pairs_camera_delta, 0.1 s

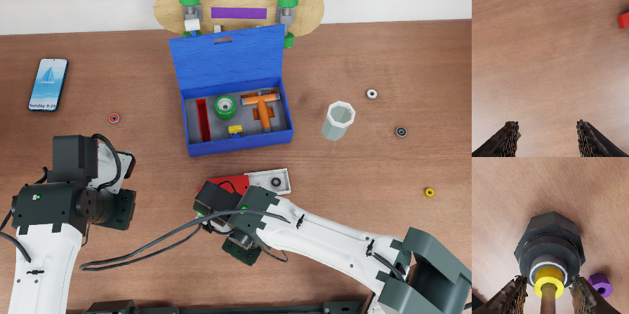R 26 173 809, 0 36 93, 51 -81 31, 30. L -220 91 741, 6 13 99, 98 19 -9, 42. Camera 891, -1 -37 -93

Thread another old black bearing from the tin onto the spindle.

R: position x=-10 y=-14 z=-18 rotation rx=+1.1 ry=-2.0 rz=+0.8 grip=+1 | L: position x=+0 y=+0 z=+0
